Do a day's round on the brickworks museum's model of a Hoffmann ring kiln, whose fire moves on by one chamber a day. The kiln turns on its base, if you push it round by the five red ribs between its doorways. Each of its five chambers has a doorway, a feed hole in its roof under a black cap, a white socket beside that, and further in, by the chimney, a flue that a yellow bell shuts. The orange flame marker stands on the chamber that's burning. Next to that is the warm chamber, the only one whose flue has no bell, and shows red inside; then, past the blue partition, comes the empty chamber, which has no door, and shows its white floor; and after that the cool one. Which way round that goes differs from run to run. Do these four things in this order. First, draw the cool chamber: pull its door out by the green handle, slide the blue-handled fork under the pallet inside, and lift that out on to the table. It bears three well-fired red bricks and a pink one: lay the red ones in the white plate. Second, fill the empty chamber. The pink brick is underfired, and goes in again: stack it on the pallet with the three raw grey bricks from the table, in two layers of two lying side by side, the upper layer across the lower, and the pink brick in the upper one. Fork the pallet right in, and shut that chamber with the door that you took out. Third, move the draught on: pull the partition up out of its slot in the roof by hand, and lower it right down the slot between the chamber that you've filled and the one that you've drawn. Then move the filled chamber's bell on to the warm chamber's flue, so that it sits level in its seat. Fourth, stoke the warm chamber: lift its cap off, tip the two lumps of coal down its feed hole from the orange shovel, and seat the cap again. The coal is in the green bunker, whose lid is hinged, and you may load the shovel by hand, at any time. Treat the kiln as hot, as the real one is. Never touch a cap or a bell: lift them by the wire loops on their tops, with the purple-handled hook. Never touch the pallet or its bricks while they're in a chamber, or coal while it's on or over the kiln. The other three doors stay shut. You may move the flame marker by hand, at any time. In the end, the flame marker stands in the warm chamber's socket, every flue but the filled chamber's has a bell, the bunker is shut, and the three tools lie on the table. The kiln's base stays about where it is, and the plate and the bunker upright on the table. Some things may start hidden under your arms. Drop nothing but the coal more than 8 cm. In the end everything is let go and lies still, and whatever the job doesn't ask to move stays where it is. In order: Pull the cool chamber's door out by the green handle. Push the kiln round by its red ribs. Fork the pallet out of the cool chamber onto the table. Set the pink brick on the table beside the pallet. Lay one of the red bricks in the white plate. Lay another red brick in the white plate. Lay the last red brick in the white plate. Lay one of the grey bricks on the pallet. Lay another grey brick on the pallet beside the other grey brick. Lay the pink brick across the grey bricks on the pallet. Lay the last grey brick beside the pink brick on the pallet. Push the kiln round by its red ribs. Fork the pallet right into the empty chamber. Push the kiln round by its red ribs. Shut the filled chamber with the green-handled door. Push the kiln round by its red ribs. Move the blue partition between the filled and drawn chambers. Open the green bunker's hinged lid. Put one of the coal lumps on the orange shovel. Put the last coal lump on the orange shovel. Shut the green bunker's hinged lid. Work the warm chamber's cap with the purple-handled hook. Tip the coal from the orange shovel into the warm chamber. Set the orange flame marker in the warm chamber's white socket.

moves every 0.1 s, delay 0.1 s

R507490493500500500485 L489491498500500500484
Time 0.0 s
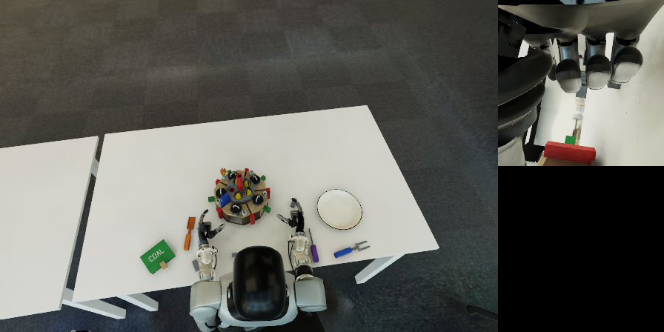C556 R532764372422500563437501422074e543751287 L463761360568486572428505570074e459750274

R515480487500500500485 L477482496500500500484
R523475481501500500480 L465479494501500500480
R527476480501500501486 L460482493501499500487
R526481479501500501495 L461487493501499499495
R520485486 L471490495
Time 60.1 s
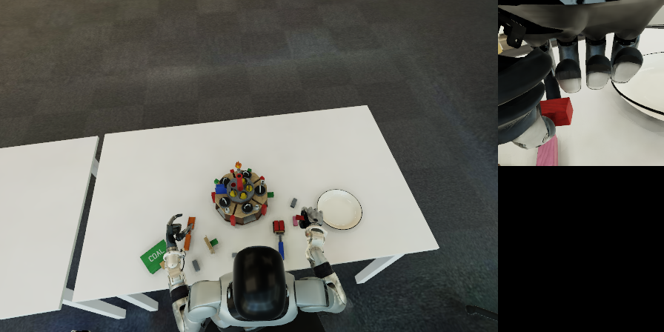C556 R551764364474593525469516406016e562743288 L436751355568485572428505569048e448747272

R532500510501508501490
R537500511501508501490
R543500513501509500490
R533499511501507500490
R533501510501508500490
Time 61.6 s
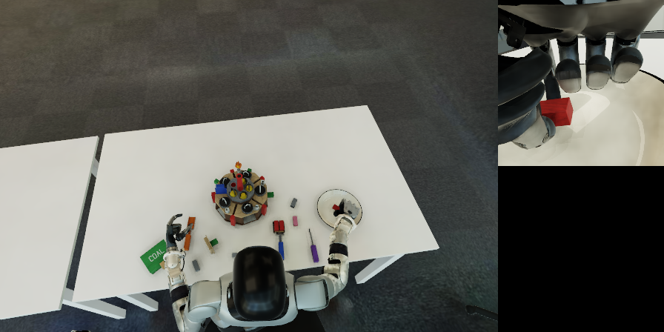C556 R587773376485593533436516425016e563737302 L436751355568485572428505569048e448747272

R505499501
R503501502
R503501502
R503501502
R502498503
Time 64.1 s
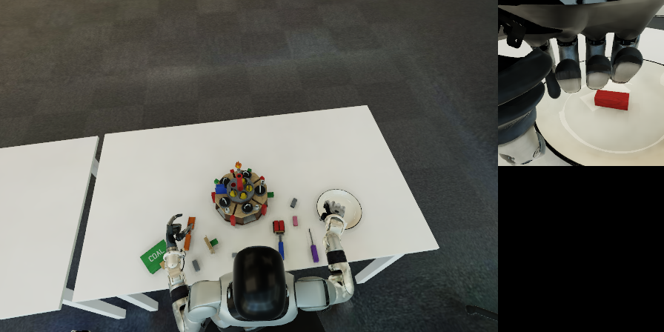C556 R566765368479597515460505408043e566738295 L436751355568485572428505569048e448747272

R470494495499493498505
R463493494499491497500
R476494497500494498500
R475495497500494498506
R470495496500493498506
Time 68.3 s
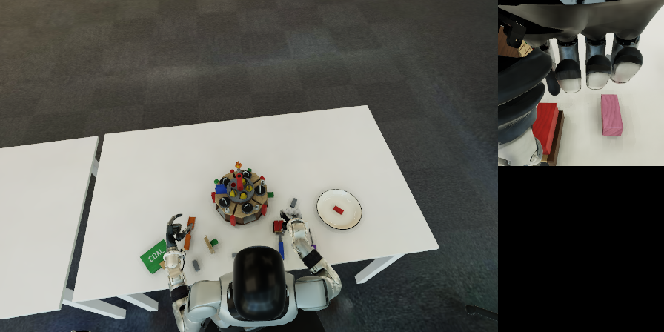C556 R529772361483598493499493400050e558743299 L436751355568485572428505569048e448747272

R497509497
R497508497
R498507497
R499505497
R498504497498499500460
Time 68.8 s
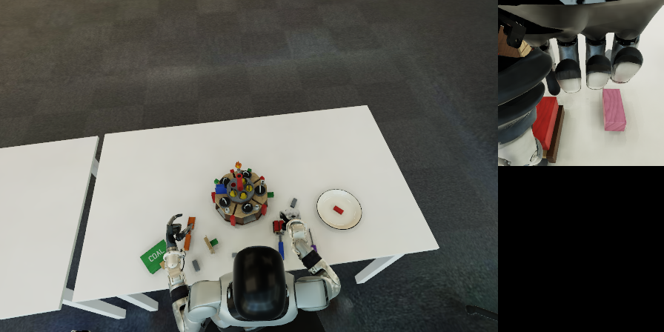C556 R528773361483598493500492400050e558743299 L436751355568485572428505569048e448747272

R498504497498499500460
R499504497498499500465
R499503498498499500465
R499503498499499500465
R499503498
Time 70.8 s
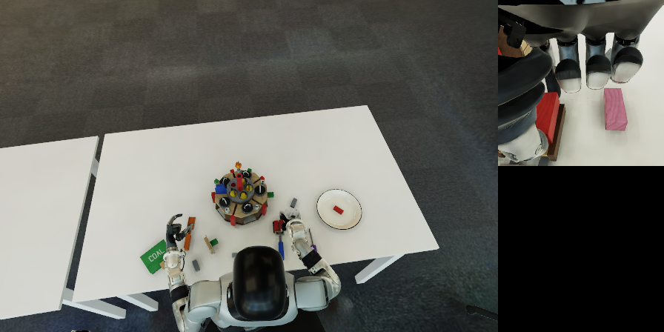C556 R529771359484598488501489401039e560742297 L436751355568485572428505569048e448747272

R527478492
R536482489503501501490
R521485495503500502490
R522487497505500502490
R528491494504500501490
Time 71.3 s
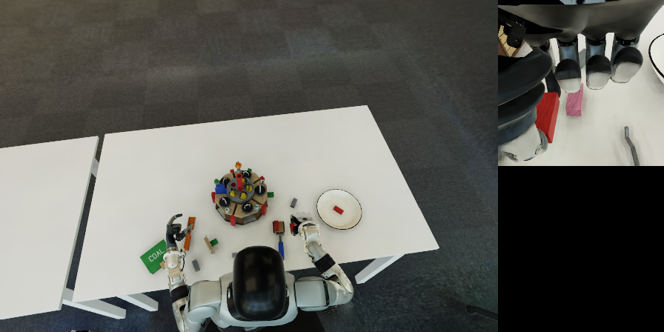C556 R541768353484598488501488401039e568737291 L436751355568485572428505569048e448747272

R539493489504501500490
R526491496504500501490
R526491496505500501490
R531494495504500501490
R541497490503501500490
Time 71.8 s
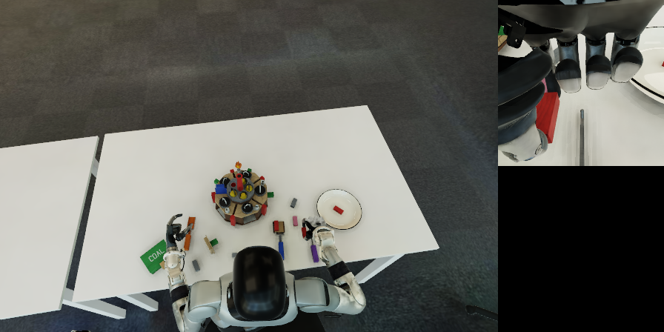C556 R553769348484598488501488401039e573733284 L436751355568485572428505569048e448747272

R529494496504501500490
R530495496505501500490
R533499494504501500490
R541502490503501500490
R529498496504501500490
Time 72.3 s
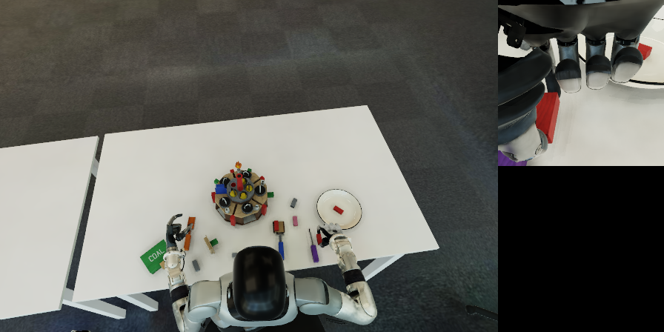C556 R568772342484598489501489401039e576728277 L436751355568485572428505569048e448747272

R521502499504501500490
R517508501504501500490
R514506500502502499490
R508502500
R505499503
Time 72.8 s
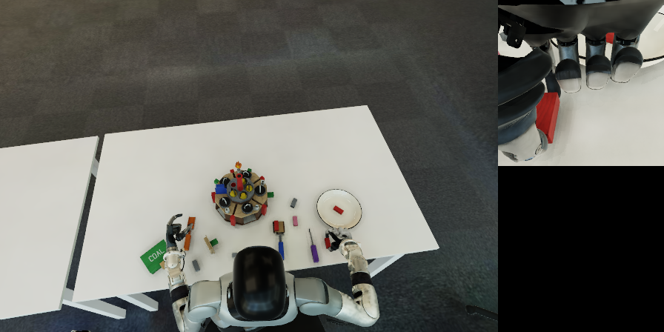C556 R572775341483598490501490400039e576727277 L436751355568485572428505569048e448747272

R504502503
R505502503
R505501503
R505498503
R505498502
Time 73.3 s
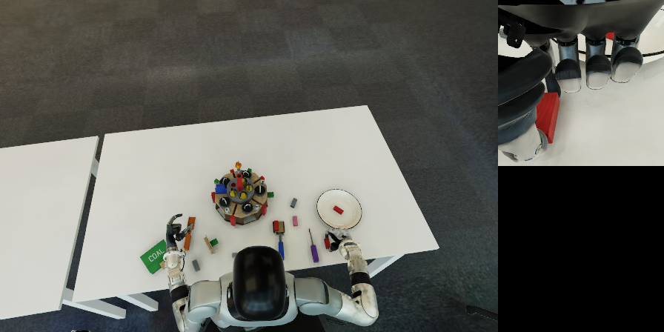C556 R572776342483598491501491400039e576727277 L436751355568485572428505569048e448747272

R504497502502501499519
R504498502502501499519
R504498501501501499514
R505497501
R504497501
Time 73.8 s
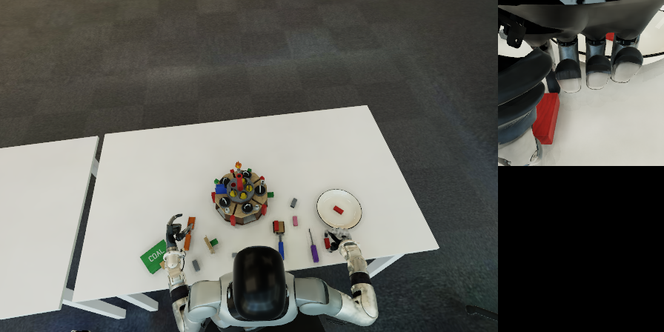C556 R572776342483598491501491400050e576727277 L436751355568485572428505569048e448747272

R504497501
R503498501
R502487501
R503476502
R499473503501499494500
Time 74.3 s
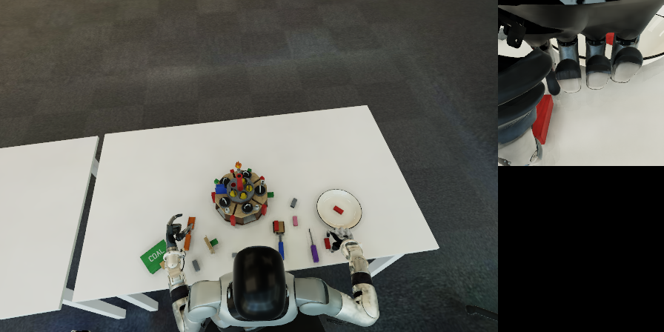C556 R575773341485598491500490400050e577726276 L436751355568485572428505569048e448747272

R497476504501499488500
R494483503501498481500
R494487504501498478500
R492492503501498476500
R491497501500498476500
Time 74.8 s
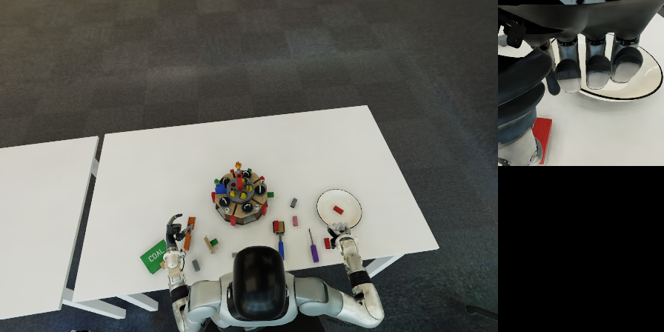C556 R572766343514599491500491400050e578723276 L436751355568485572428505569048e448747272

R493498501501498484500
R496500500501499493500
R498501499
R498501500
R497500500
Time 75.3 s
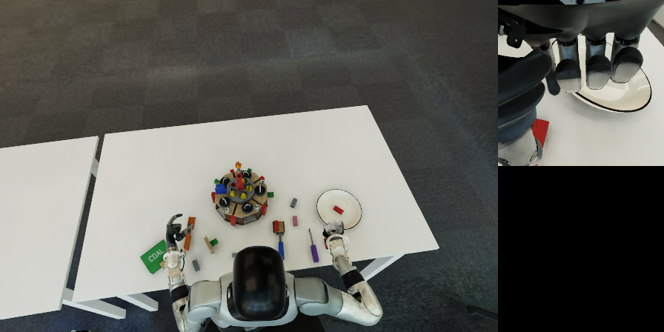C556 R572765343524597492499492400050e578724277 L436751355568485572428505569048e448747272

R497500500
R498500500
hold
hold
hold
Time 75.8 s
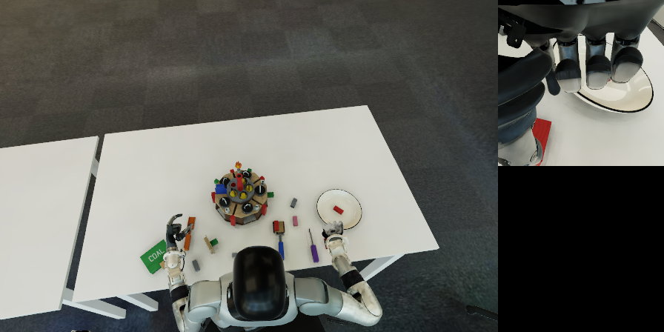C556 R571766342525597492500492400050e577725277 L436751355568485572428505569048e448747272

R498504500500498493500
R497509499500496486500
R497513499500495481500
R499516498500495480500
R502515498500496485500
R505514497499498490500
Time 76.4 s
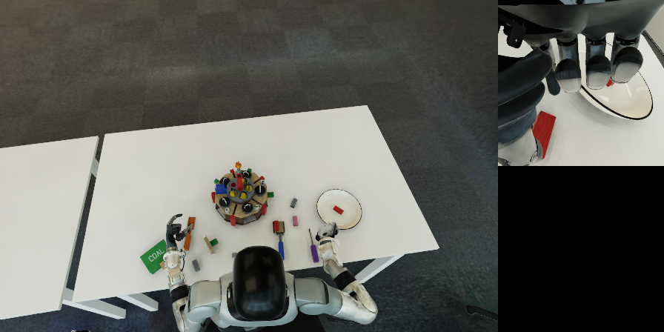C556 R570771342545589495505492400050e576728278 L436751355568485572428505569048e448747272

R505512498499499494500
R504510500500499495500
R503506500500500497500
R503506500
R503506500
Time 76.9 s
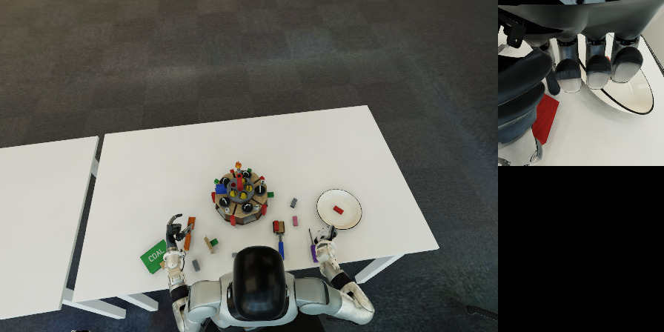C556 R571775342551586495505491401050e574730278 L436751355568485572428505569048e448747272

R502506500
R502505500
R502504500
R502503500
R501503499
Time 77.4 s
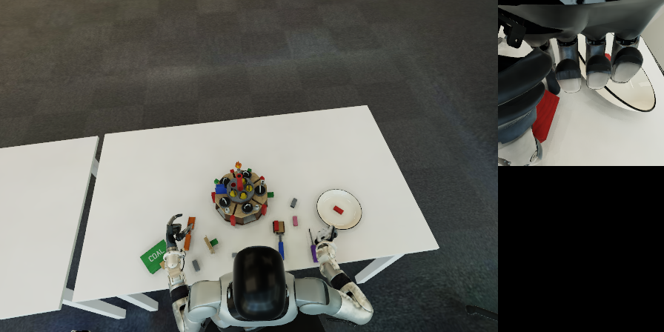C556 R572776342551586496505492400050e574731278 L436751355568485572428505569048e448747272

R500503499499500500460
R500503499499500500460
R500502499499499500465
R500502499499499500465
R500502499499500500465
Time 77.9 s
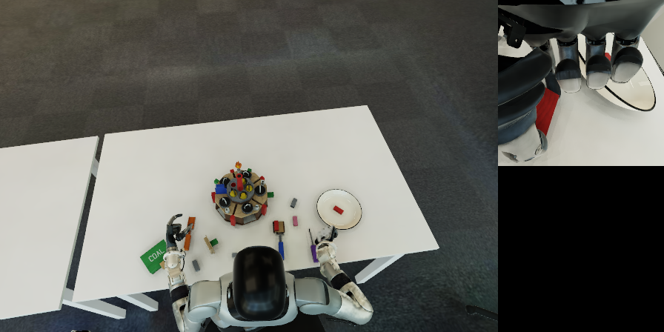C556 R572776342551586496505492400039e574731278 L436751355568485572428505569048e448747272

R500502499
R500502498
R500502498
R499501498
R499502498
R500501498
R500501498
R499501498
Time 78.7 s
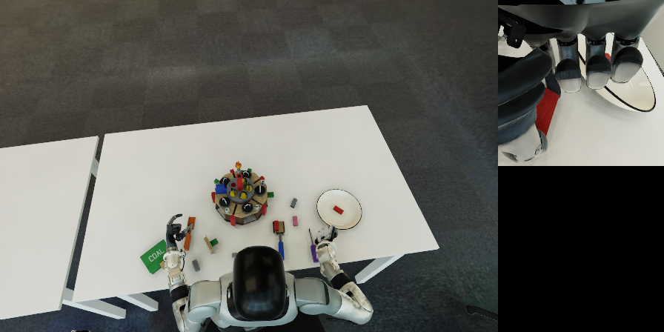C556 R572776342551586495505491400039e575729279 L436751355568485572428505569048e448747272

R499501499
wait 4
R499490499
R499478499
R502467509501492500490
R507457523505485500490
R511463533505482501490
R512470540505482502490
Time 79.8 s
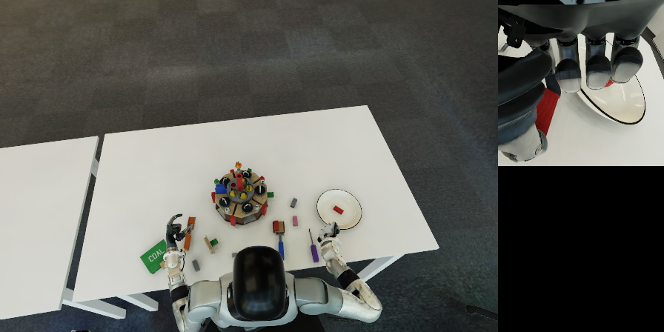C556 R574766346552585501522488403039e578722282 L436751355568485572428505569048e448747272

R513477539504486502490
R516482539504487501490
R517487540503486501490
R518491538502486500490
R519503534502485500490
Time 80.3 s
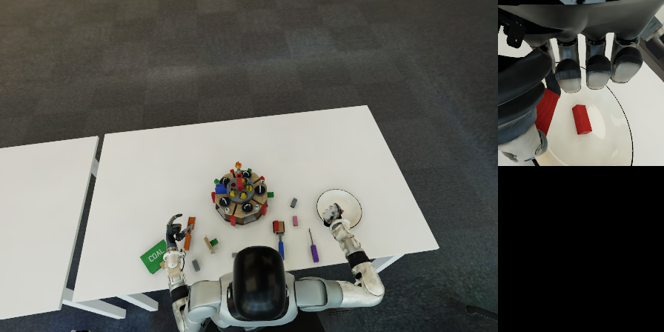C556 R578761361549586514543490410039e579718291 L436751355568485572428505569048e448747272

R520511534502482499490
R517511522501488499490
R515511512501492499490
R511513508502493499490
R507504511504495499490
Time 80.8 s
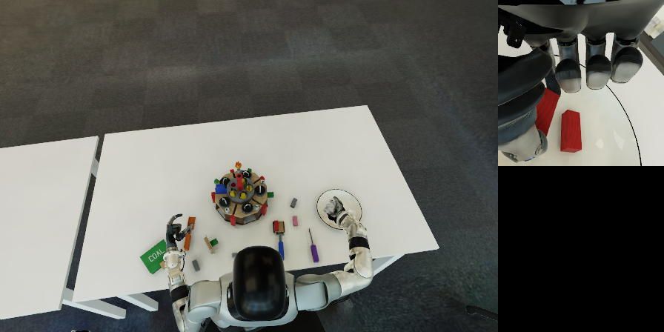C556 R581770369545587522561489421039e576720302 L436751355568485572428505569048e448747272

R507497508504498499490
R505490507505500500490
R503488509505500501490
R502492510505500501490
R503496509505501500490
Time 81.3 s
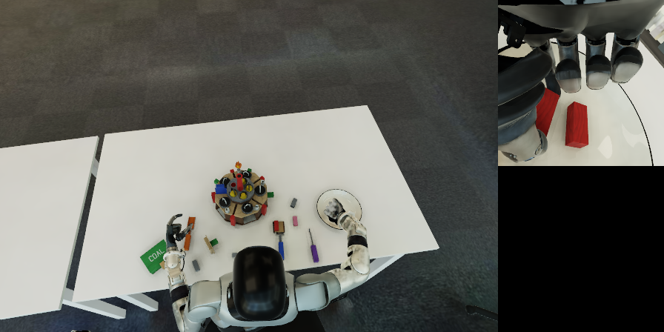C556 R582771369544587523562489422039e574721304 L436751355568485572428505569048e448747272

R502501507504501500490
R503500506504501500490
R503500505503501500490
R502498506504500500490
R502497505
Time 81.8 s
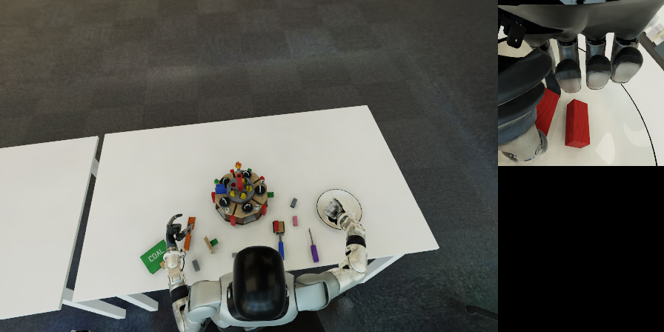C556 R582774370544586525562491422039e573722305 L436751355568485572428505569048e448747272

R501497504
R501497503501501500519
R501497503501501500519
R501497503501501500515
R500497502
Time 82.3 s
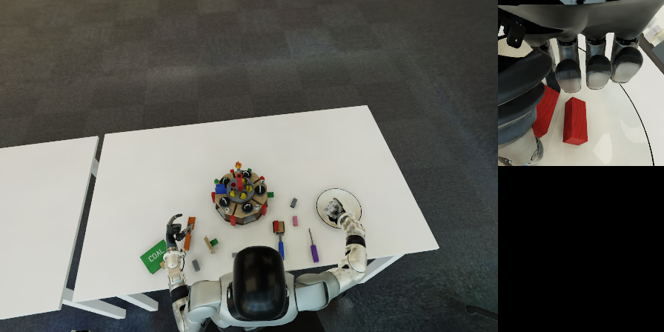C556 R583773370545586525561491421050e573722305 L436751355568485572428505569048e448747272

R500498502
R500498502
R500498502
R497487500
R494477498
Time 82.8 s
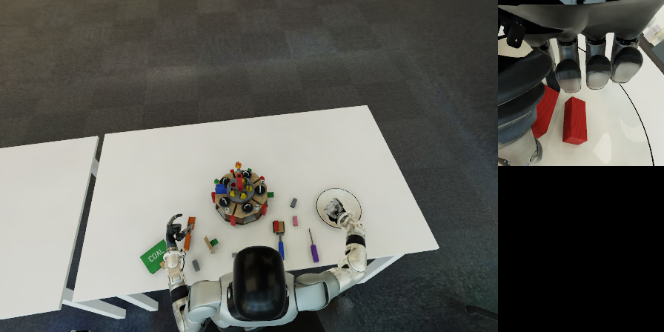C556 R583773370546586524561490421050e573722305 L436751355568485572428505569048e448747272

R487476497500504506500
R483477500499508512500
R475484498497512517500
R470485497497514518500
R464488496497514518500
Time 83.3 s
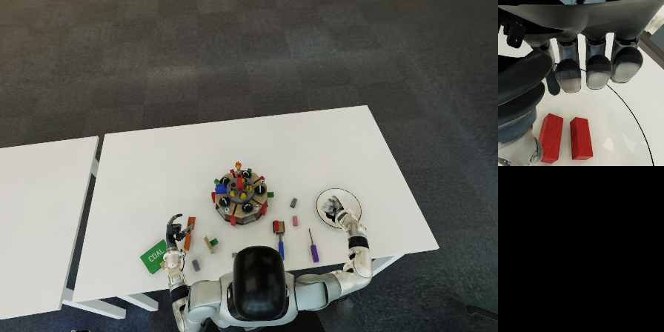C556 R574766367533594512551493414050e576721301 L436751355568485572428505569048e448747272

R459486499498513517500
R466489500499510514500
R466489500499510513500
R465492497498511512500
R464491497498511512500
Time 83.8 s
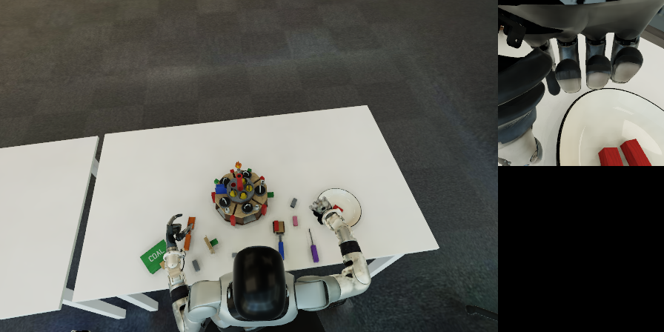C556 R557765365515599502538496407050e574727298 L436751355568485572428505569048e448747272

R463493496498511512500
R463494497498511513500
R464495496498511512500
R464497495497511513500
R465500495497511512500
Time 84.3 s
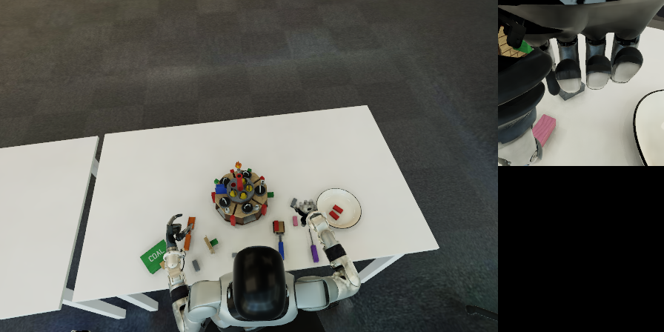C556 R542764363498600496525497403050e569734298 L436751355568485572428505569048e448747272

R468501495497510511500
R474502496498509509500
R479503496498509508500
R481503496498507508500
R485502497498506507500
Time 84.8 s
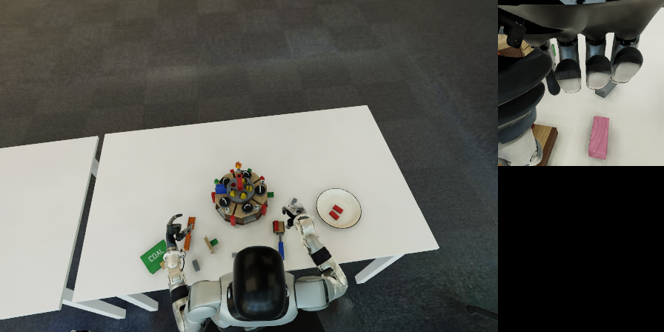C556 R530765361480598492511494401050e562740299 L436751355568485572428505569048e448747272

R490501498499504504500
R492503498499504504500
R493504498499505505500
R492504498499505506500
R494504499499505506500
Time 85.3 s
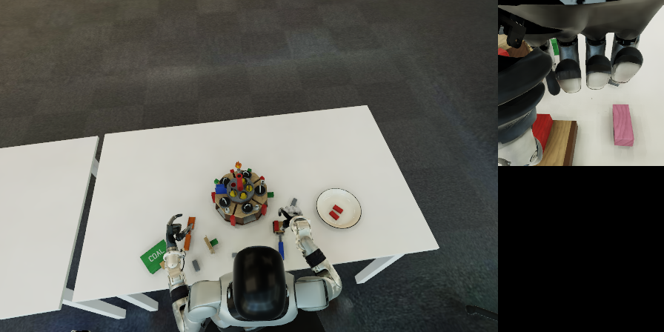C556 R526767360471595491504492400050e558743298 L436751355568485572428505569048e448747272

R494504499499505506500
R495504500499505505500
R497502500500503503500
hold
hold
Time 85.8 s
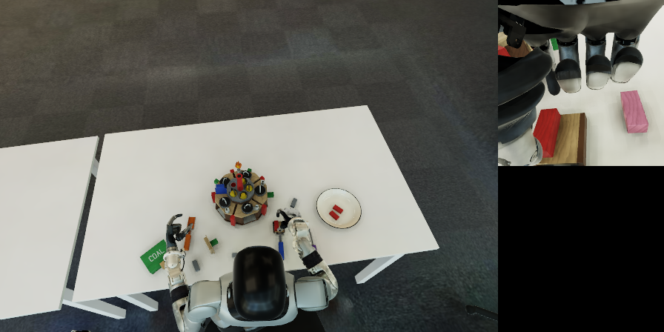C556 R525769360467594491500490400050e556744298 L436751355568485572428505569048e448747272

hold
hold
hold
R499498500
R499498500
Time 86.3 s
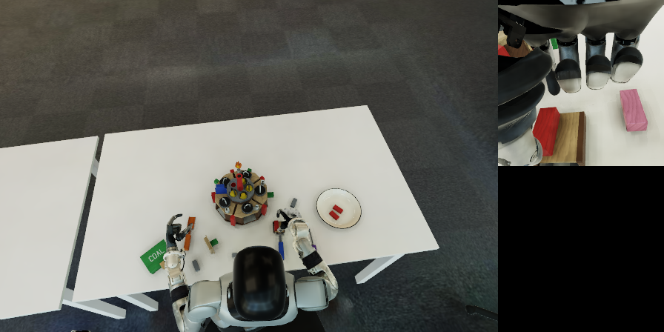C556 R525769360466594491500490400050e556744297 L436751355568485572428505569048e448747272

hold
hold
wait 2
R499505500
R498508500
R498511500
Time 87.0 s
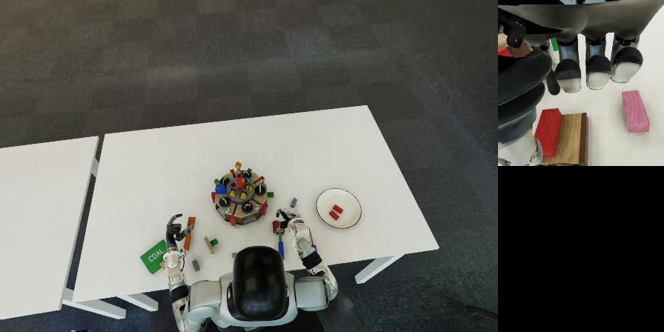C556 R524769360466594492500491400050e556745297 L436751355568485572428505569048e448747272

R498511499
R498511499
R498510499
R498508498
R498507498
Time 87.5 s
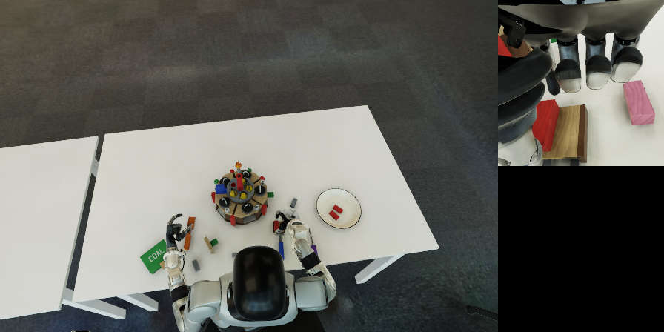C556 R524773360466594492499491400050e555745297 L436751355568485572428505569048e448747272

R498506499
R498505499
R499504499
R499503499499499500460
R499503499499499500460
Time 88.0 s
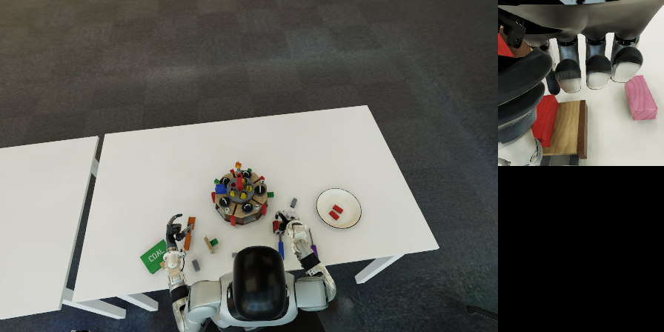C556 R524774360466594492500491400039e555745296 L436751355568485572428505569048e448747272

R499502499499499500465
R499502498499499500465
R499502498499499500465
R499502499
R499502499
R500502499
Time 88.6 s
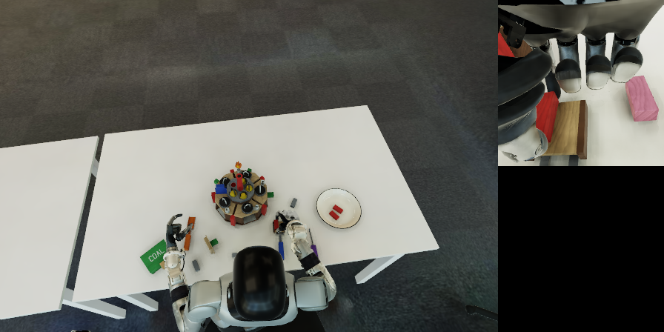C556 R524774360466594492501492400039e555745296 L436751355568485572428505569048e448747272

R500501498
R500501498
R500501498
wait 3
R500489499
R500477499
R502469511506506503490
R505463525514513505490
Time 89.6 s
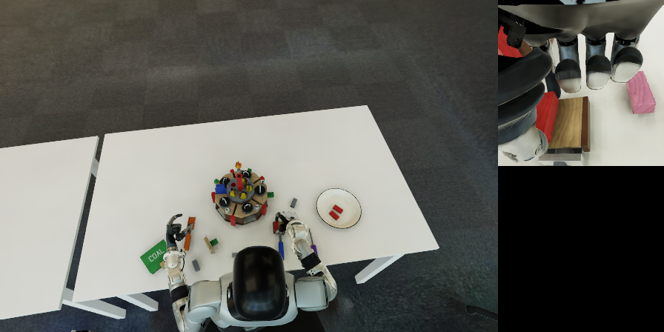C556 R523770359466593488501488401039e555745297 L436751355568485572428505569048e448747272

R511463532518517507490
R514463533519519507490
R519463532519519506490
R521462531519520506490
R526462527519520506490
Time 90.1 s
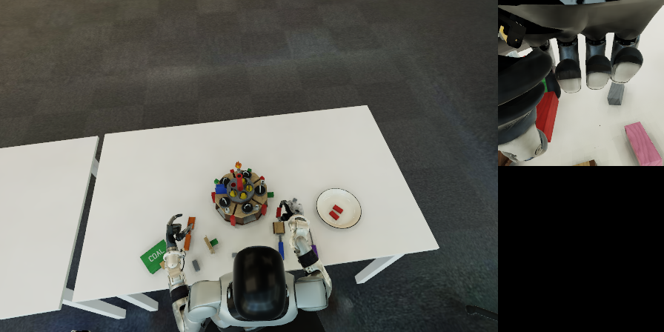C556 R528758370456588519473508404039e551746299 L436751355568485572428505569048e448747272

R529463523519520506490
R532463520518520506490
R535464518518521505490
R537464515517521505490
R539465512517521505490
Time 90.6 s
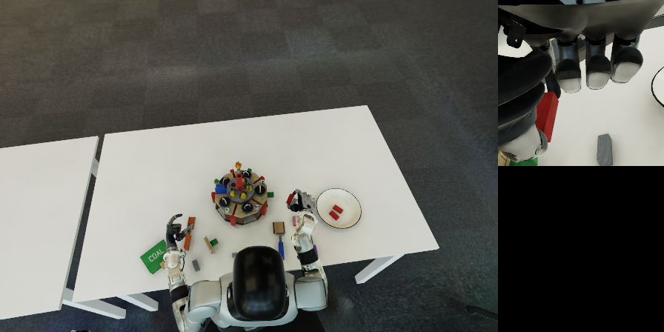C556 R541747377457577548446521418039e549746300 L436751355568485572428505569048e448747272

R541466509517521505490
R542468506516521505490
R529475504512515503490
R529478502511515503490
R534478500511516504490
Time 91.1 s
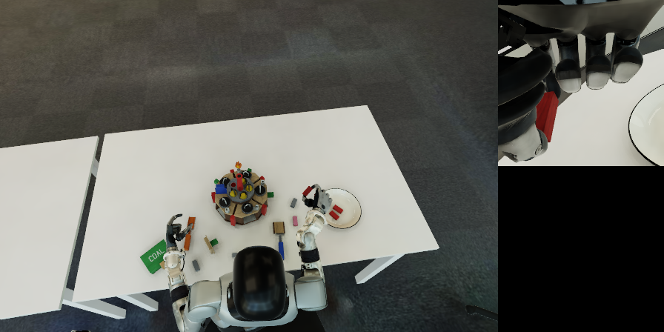C556 R555740378467566568426527438039e547746301 L436751355568485572428505569048e448747272

R529480500510514503490
R531480498510515503490
R534480496510517503490
R529482496509514503490
R531484494509515503490
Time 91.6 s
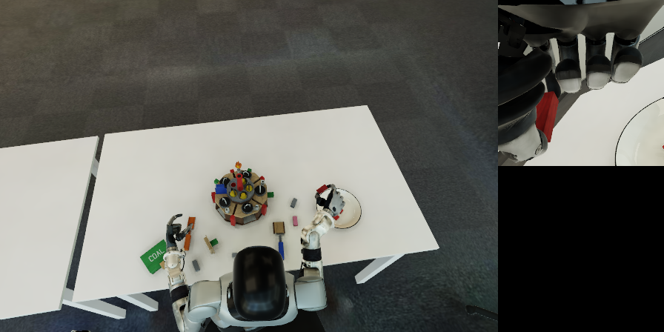C556 R567736377478558579414527456039e547746302 L436751355568485572428505569048e448747272

R534485493509517504490
R529486494508514503490
R530490492507515503490
R534491489507517504490
R527492491506514503490
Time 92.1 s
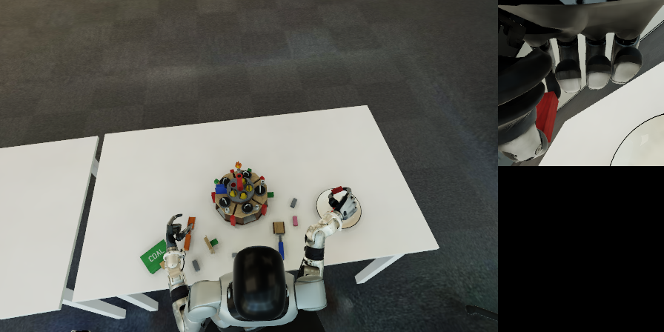C556 R581733372494549587405523480039e546746304 L436751355568485572428505569048e448747272

R528494489505515503490
R532496486505517504490
R526495489505515503490
R526497487504515504490
R529499484504517504490
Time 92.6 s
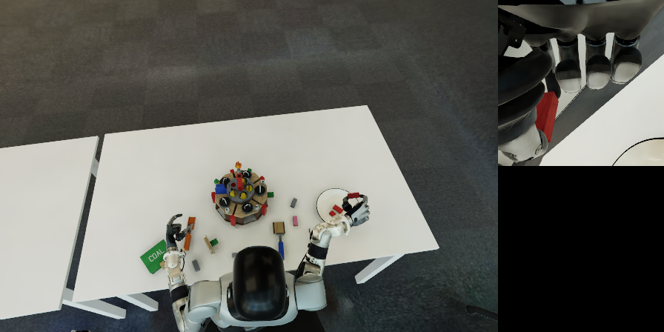C556 R592734368507546588402517499039e545745306 L436751355568485572428505569048e448747272

R524499487503514503490
R525502485502516504490
R527504483502518505490
R521502487502514504490
R520506485501515505490
